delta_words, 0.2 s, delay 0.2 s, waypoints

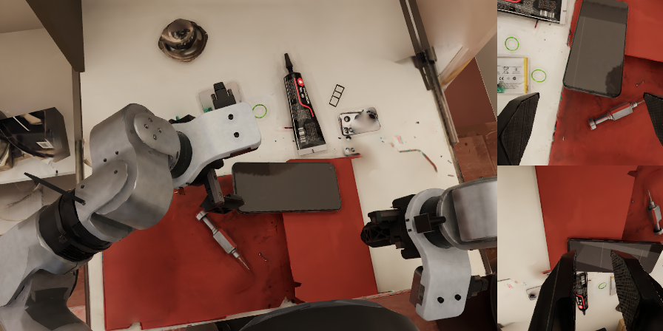R 150 545 94, -32 95 5, -94 -31 -14, 24. L -21 548 174, 48 87 13, 30 -3 -95, 81. Camera 688, 0 95 31, 100 0 0

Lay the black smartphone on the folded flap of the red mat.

R right 1 away 1 cw 1 open 1 L up 1 tipaway 0 open 1
